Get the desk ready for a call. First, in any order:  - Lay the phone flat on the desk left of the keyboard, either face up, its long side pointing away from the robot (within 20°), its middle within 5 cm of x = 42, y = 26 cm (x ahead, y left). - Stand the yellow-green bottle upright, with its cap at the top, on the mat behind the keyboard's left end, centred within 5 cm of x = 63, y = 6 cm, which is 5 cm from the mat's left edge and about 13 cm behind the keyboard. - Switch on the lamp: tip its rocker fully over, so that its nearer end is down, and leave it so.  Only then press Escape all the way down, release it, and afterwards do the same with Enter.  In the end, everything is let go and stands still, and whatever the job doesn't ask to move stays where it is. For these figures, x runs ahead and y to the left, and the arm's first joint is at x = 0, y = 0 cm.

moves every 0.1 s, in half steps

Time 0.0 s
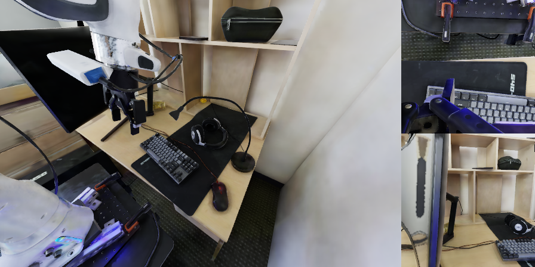C540 R442560323477596484419490558088e375468251

R503488525502494490500
R509478551504486478500
R512466574504480468500
R514456584505478462500
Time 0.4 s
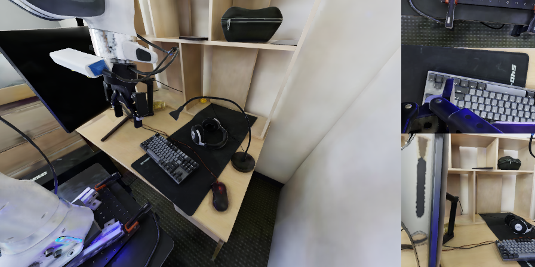C540 R443559330487598485415496552088e374468251

R516452585506478460500
R518450585506480460500
R521450583506480460500
R523452584506480460500
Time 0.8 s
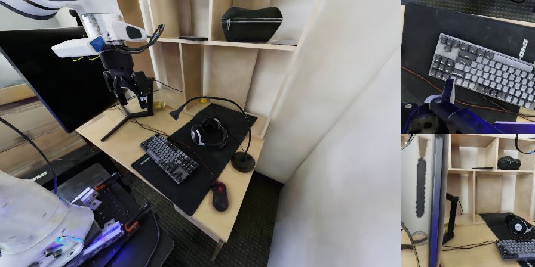C540 R445553343507599487410512541088e374468252

R522452586505480462500
R524454586505480462500
R525456590505480462500
R527458593505480462500
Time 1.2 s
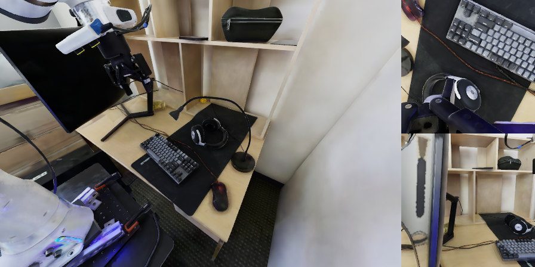C540 R447547353525597492409526532088e373468253

R527460593505480462490
R527460593505480464490
R527460595505480464492
R529460595505480464500
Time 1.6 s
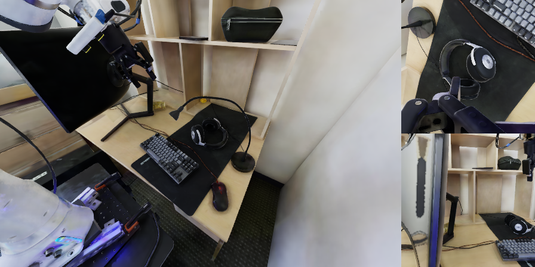C540 R451542368545589500413544521078e374466258

R529460595507480463500
R531460595507480463500
R535462594507480463500
R537462593507480463500
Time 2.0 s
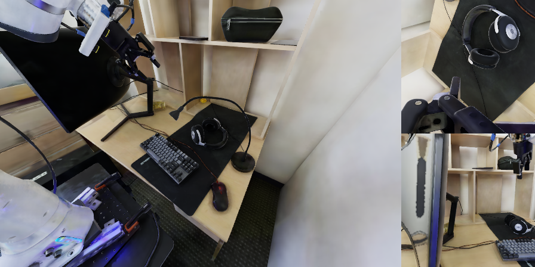C540 R453537379559580508420558513078e375465262

R539462593507480465491
R539462595507480465491
R539462595507480465493
R538464597507480465500
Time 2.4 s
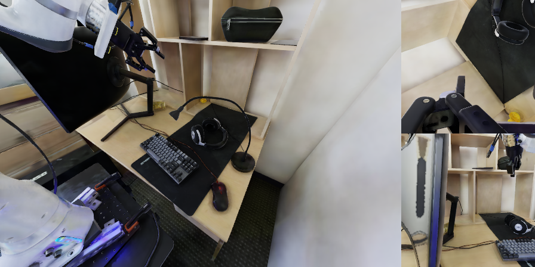C540 R459532393573566519433574505069e376464269

R538466597507480465500
R538466599509480465500
R540466599509478465493
R540466601509478465494
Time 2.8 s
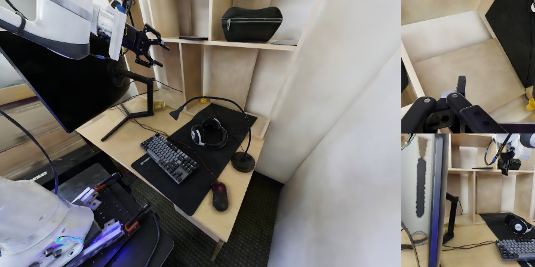C540 R463527405582550530448585500065e379463277

R540466601508478467495
R540468601508478467500
R541468604508476467492
R541470604510476467492
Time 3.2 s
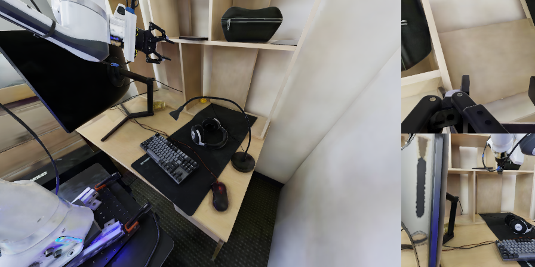C540 R469523418585532541466594497058e385463285

R541472604510476469494
R544472602510476469500
R543472596510478471491
R540474587509482473491
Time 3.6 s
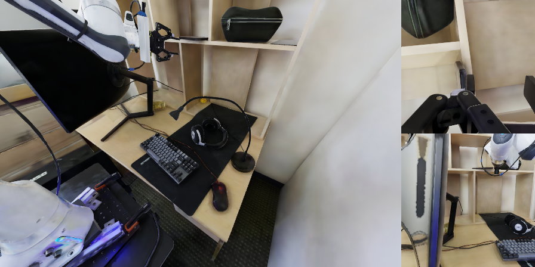C540 R473520429584519551481598496053e392463292

R534476576508486477493
R524482555507492485500
R520482547506492489500
R517482540506492489500
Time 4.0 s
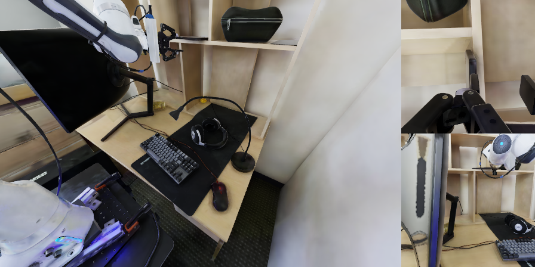C540 R477518438581509557491600497045e398465298

R516480536506492489500
R516484532506494491500
R517486530506496491500
R517486528506496491500
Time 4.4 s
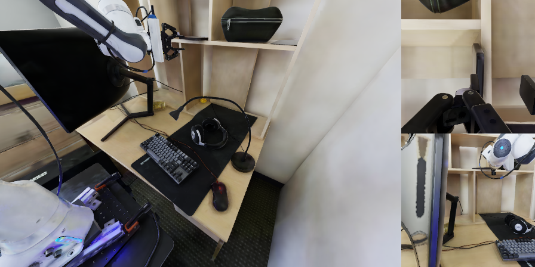C540 R478517441580505560496600497045e401466300

R515486527506496491500
R515486527505494493500
R512488523505496495500
R509488516505498497500
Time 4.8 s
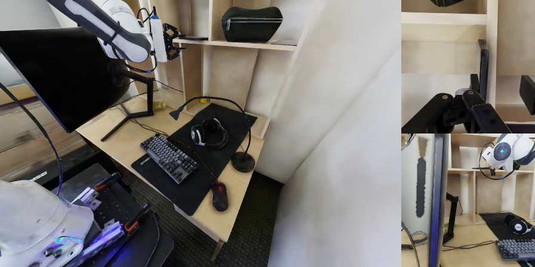C540 R479516443579502562499600498045e402467301

R508490512
R506490509
R506490509
R506490509
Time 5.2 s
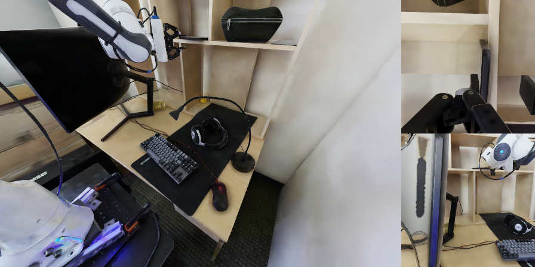C540 R480516444579501562500600498045e403467301

R505492507
R503496505
hold
hold
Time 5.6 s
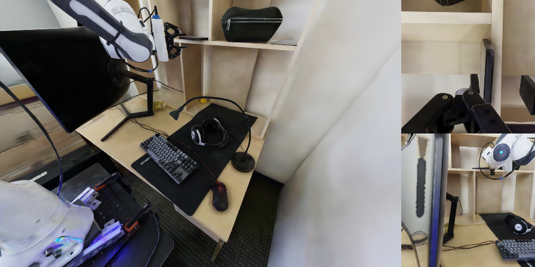C540 R480515445579500562500600500045e403467302

hold
hold
hold
R519496516
R541494532
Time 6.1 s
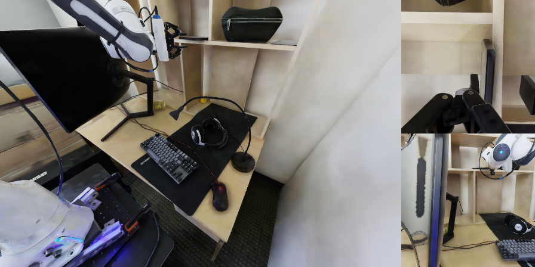C540 R481515446579500562500600500045e404468303

R558496546
R567500554
R561506552
R554508549494498501500
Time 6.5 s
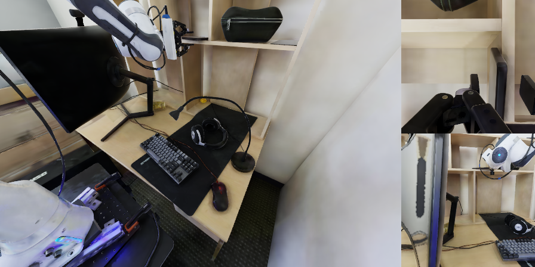C540 R490513451579498561500600503045e410471307

R539508542494498501500
R530506534492498500500
R519506526492496500493
R512506521492496500493
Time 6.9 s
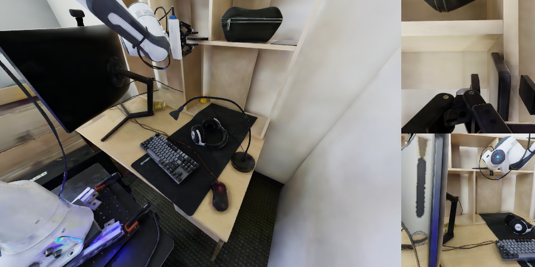C540 R495514455580498561499600503041e415474311

R506504513492496498484
R502504511492496498490
R498504508492498498492
R499504506492498498500
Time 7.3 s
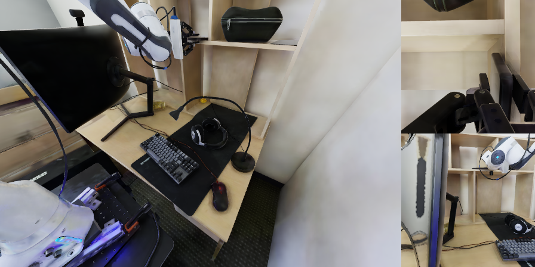C540 R496514456579498561499600504028e415474312

R497506506492498498500
R497506506492498498500
R497504504492498498500
R497502504
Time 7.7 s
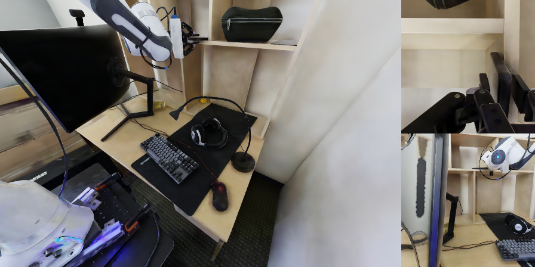C540 R496514456579499562500600501028e416474312

R497502504
hold
R498502500500500502472
R500502498502500502472
